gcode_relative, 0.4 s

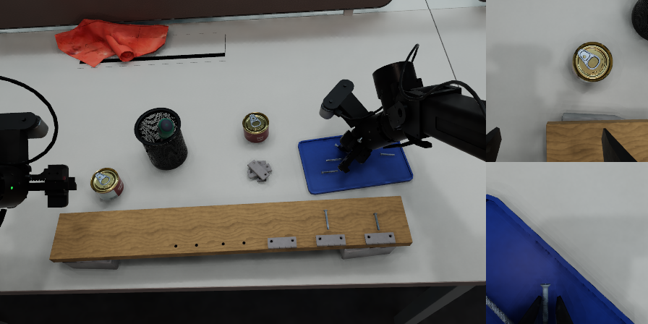R 452 -151 15, 31 40 -86, 79 -62 0, 10. L 292 352 143, 48 0 -88, 1 -100 1, 66. Camera -3 -10 691, 53 7 -85, 3 -100 -7

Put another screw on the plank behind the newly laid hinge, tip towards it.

T1 G91 G1 X0.2 Y0.6 Z0.0 A0.0 B0.0 C0.0 S0.0
T2 G91 G1 X0.0 Y0.0 Z0.0 A0.0 B0.0 C0.0 S66.5
